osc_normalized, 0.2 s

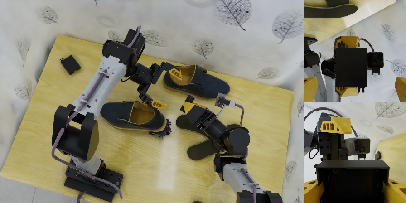R 296 -7 208, 42 91 5, 36 -11 -93, 64. L 316 60 224, -4 -89 -45, 90 -22 37, 87. Camera 29 23 1051, 27 9 -96, 32 -95 0

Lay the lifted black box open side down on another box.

[0.009, 0.004, 0.009, 0.019, 0.003, 0.001, 0.51, -0.003, -0.024, 0.004, -0.009, 0.001, 0.003, -0.87]
